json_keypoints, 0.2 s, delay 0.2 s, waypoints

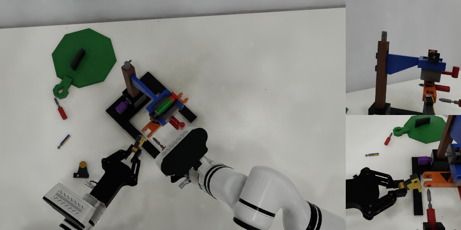R 293 -22 125, 40 34 -85, 64 -77 0, 11. L 319 65 100, 77 -59 -25, -60 -80 4, 12. Camera 111 -3 1038, 29 -3 -96, -9 -100 0
{"right": {"points": [245.0, -62.6, 226.9, 283.0, -10.2, 124.7, 302.9, -34.1, 124.6]}, "left": {"points": [226.3, 135.0, 129.8, 309.5, 52.0, 100.9, 328.4, 77.5, 99.6]}}

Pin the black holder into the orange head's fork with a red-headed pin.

{"right": {"points": [245.6, -63.0, 227.0, 286.8, -15.3, 124.4, 299.8, -30.5, 124.5]}, "left": {"points": [229.7, 130.4, 129.4, 316.5, 52.2, 100.5, 328.5, 68.2, 99.7]}}
